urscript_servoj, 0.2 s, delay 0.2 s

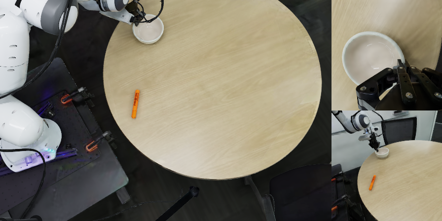R joints 27 39 1 -113 -24 151 18, 545 264 55, 10 -15 -98, -48 86 -18, 7. Camera 249 -463 1316, 15 25 -96, 85 -52 0
servoj([0.4665, 0.6865, 0.0109, -1.9651, -0.4148, 2.6341, 0.3084])
rq_move(236)

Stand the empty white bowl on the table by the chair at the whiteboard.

servoj([0.4749, 0.6874, -0.0018, -1.9607, -0.4197, 2.6225, 0.3108])
rq_move(254)
